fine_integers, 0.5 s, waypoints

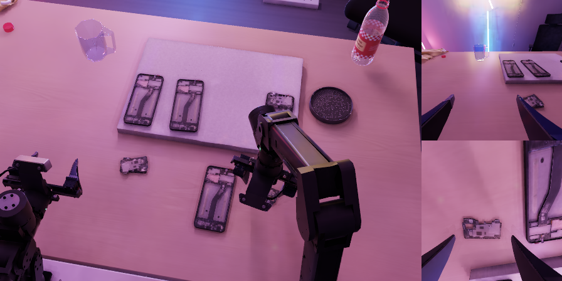R 309 -174 37, -3 0 -100, 25 97 -1, 80. L 247 301 132, 99 0 -12, 0 -100 -2, 88. Camera -227 -137 1066, 53 9 -84, 17 -99 0
30855,-17445,3662,-3890,-30869,20,8003,24743,30099,13158,-23420,221,-20799,8780

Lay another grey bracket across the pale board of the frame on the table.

31197,-17456,1075,-3946,-31000,-87,7990,24744,30107,13165,-23414,217,-20801,8780
